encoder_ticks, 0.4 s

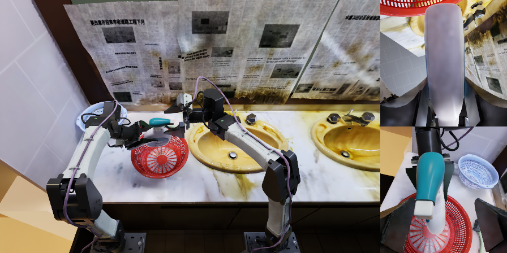R joints 35 112 103 3 -57 -20, 365 114 335, -4 100 -5, 97 6 25, 87. L joints 1 91 86 -61 40 -100, 357 178 254, 31 -64 -70, 94 14 29, 46. Camera -129 30 888, 65 -1 -76, -1 -100 1
2449,3323,3221,2086,1398,1826,87,2057,3089,3028,1354,2506,914,46

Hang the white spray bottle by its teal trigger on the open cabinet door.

2399,3276,3154,2078,1315,1813,87,2127,3031,3039,1274,2481,960,1
